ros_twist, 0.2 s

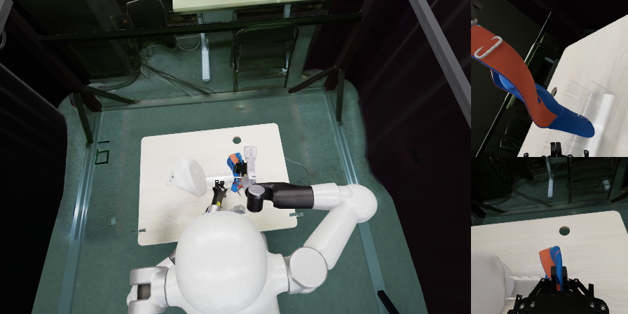R 440 -87 260, 78 11 -61, 1 -99 -16, 8. L 408 11 80, 92 -29 -25, -36 -44 -82, 0. Camera 68 -42 1275, 37 -2 -93, -10 -100 -2

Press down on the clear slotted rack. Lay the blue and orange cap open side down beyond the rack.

right_twist: {linear: {x: 0.001, y: 0.000, z: 0.000}, angular: {x: 0.00, y: 0.01, z: 0.00}}
right_gripper: {position: 0.000}
left_twist: {linear: {x: 0.000, y: 0.000, z: 0.000}, angular: {x: 0.00, y: 0.00, z: 0.00}}
left_gripper: {position: 0.000}
